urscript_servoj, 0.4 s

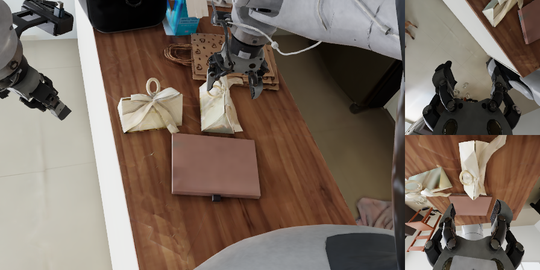R joints 34 -96 -55 -52 72 36 66, 520 -50 116, 0 0 -100, -8 -100 0, 85. L joints -41 -18 31 -108 -10 -3 -64, 440 297 170, 31 -21 -93, -57 -82 0, 86. Camera -1 194 704, 55 -23 -80, -14 -97 19
servoj([0.5928, -1.6742, -0.9596, -0.9037, 1.2598, 0.6360, 1.1478]) # right
rq_move(76) # right
servoj([-0.7219, -0.3219, 0.5462, -1.8810, -0.1769, -0.0454, -1.1084]) # left
rq_move(74) # left

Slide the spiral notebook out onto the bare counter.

servoj([0.6761, -1.6050, -0.8929, -1.1425, 1.2129, 0.4538, 1.0040]) # right
rq_move(74) # right
rq_move(72) # left
